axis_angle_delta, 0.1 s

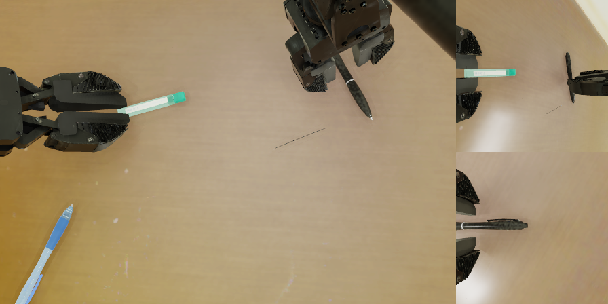R 461 -143 21, 0 -1 -100, 52 -85 1, 27. L 403 109 15, 23 -77 -60, -96 -29 0, 10. Camera 156 -196 846, 24 20 -95, 9 -98 -18

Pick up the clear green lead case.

right position: 0.2 0.3 1.6; rotation: 0.54 -0.06 0.84 1.0; gripper: 2.8
left position: -0.1 -0.1 0.3; rotation: -0.05 0.17 0.99 0.4; gripper: 0.6
